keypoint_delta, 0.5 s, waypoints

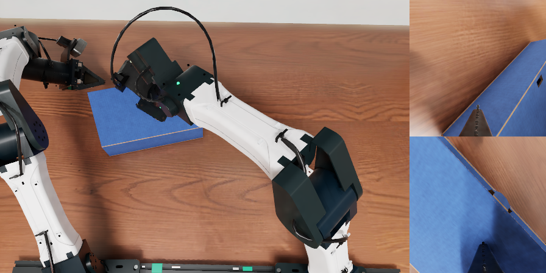R -129 588 354, -40 79 46, 45 -27 85, 0. L -297 671 450, 73 64 22, 68 -66 -33, 0. Camera 750, -1 92 39, 100 1 0

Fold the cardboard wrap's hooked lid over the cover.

R485522539501505492500505492 L499489506507489506508490507
